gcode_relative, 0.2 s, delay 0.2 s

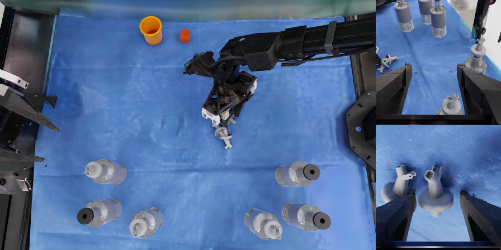R 39 -77 19, -40 -6 -91, 69 -67 -26, 42. L -75 236 298, -32 -89 -33, -93 36 -6, 42. Camera -142 5 680, 24 4 -97, 1 -100 -4

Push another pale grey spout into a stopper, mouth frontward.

T1 G91 G1 X0.1 Y-0.4 Z-0.3 A0.0 B0.0 C0.0 S43.0
T2 G91 G1 X0.0 Y0.0 Z0.0 A0.0 B0.0 C0.0 S43.0
